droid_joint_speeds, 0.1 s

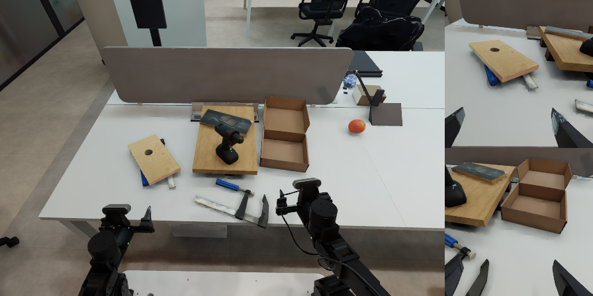R joints 16 42 18 5 7 2, 295 -240 163, 93 14 -34, 15 -99 1, 88. L joints -2 3 0 -10 2 -5, 239 289 126, 97 -7 -23, -5 -99 10, 88. Camera -100 -12 826, 66 2 -75, 2 -100 -1

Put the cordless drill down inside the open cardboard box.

[0.17, 1.02, 1.15, -0.61, -0.21, -0.13, 0.00, 0.00, 0.00, 0.00, 0.00, 0.00, 0.00, 0.00]
